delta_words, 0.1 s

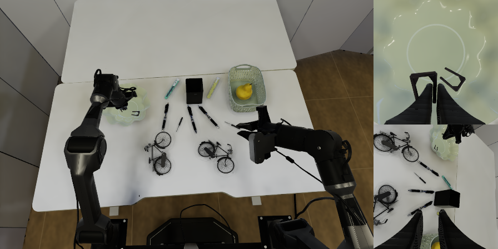R 153 616 265, -62 65 43, -16 -64 75, 14. L -279 879 488, 2 99 11, 93 -6 37, 3. Camera 960, -1 91 42, 100 1 0

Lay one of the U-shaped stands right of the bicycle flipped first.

R right 0 tipaway 0 open 1 L right 32 up 22 near 13 tipaway 1 ccw 3 close 3
